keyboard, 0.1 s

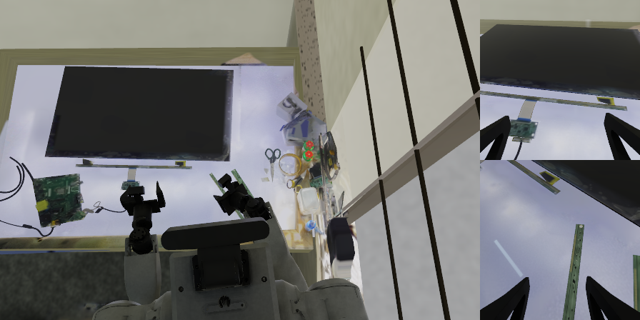R -85 1367 369, -60 64 47, 70 14 70, 55. L -340 1263 361, -13 37 92, 99 3 13, 89. Camera 1406, -1 94 34, 100 1 0

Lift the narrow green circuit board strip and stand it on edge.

R> f4 w2 x16 L> x1
